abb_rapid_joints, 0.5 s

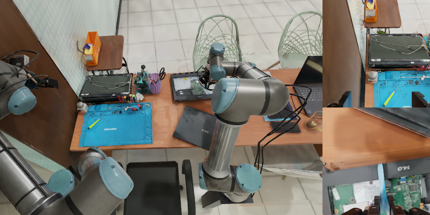R joints 83 -67 99 -123 -90 -3, 609 -345 91, 0 0 -100, 8 100 0, 14. L joints -44 -54 -112 -85 69 -137, 376 463 419, 47 -2 -88, 0 -100 2, 87. Camera -165 -41 1070, 53 0 -85, -3 -100 -2
T_ROB_R: MoveAbsJ [82.7,-66.8,99.5,-122.8,-90.0,-2.8], vmax, fine, tool0;
T_ROB_R: g_MoveTo 13.6;
T_ROB_L: MoveAbsJ [-43.5,-53.6,-111.6,-85.3,69.2,-137.2], vmax, fine, tool0;
T_ROB_L: g_MoveTo 87.0;

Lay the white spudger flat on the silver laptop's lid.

T_ROB_R: MoveAbsJ [65.6,-57.5,84.7,-117.2,-90.1,-21.8], vmax, fine, tool0;
T_ROB_R: g_MoveTo 0.5;
T_ROB_L: g_MoveTo 87.6;
